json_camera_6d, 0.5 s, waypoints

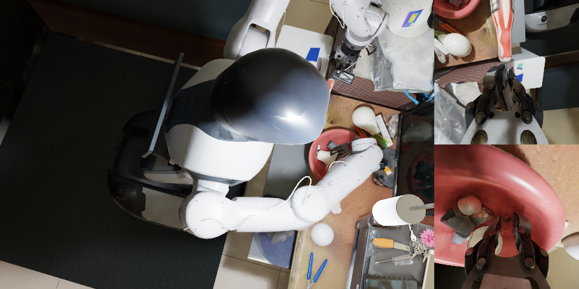R 485 105 1392, 4 28 96, 6 96 -28, 24. L 422 -260 1291, -11 47 88, -91 -41 11, 6. Camera 1393, 0 -25 -97
{"right": {"position": [0.485, 0.105, 1.392], "rotation": [0.997, -0.070, -0.023, 0.060, 0.957, -0.282], "gripper": 0.024}, "left": {"position": [0.422, -0.260, 1.291], "rotation": [-0.409, 0.784, -0.467, -0.906, -0.408, 0.109], "gripper": 0.006}}

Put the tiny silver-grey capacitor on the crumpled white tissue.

{"right": {"position": [0.487, 0.104, 1.393], "rotation": [0.997, -0.070, -0.024, 0.060, 0.958, -0.280], "gripper": 0.023}, "left": {"position": [0.422, -0.260, 1.291], "rotation": [-0.410, 0.784, -0.466, -0.906, -0.408, 0.109], "gripper": 0.000}}
